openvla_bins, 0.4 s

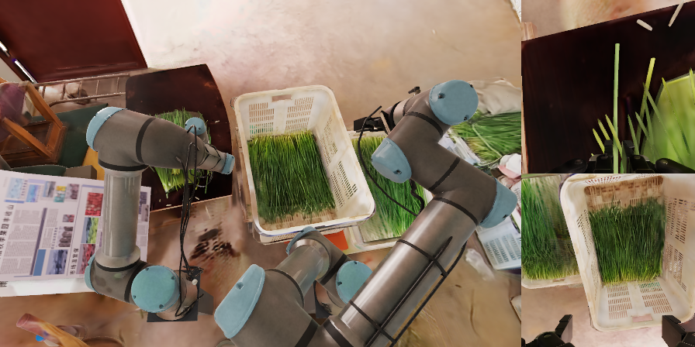R 311 -124 798, -6 -1 100, -100 1 -6, 88. L -254 -37 1370, -2 47 88, -100 -2 -1, 13. Camera 1248, 2 -47 -88

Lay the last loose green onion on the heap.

128 128 128 128 128 128 255 127 133 137 128 128 128 38
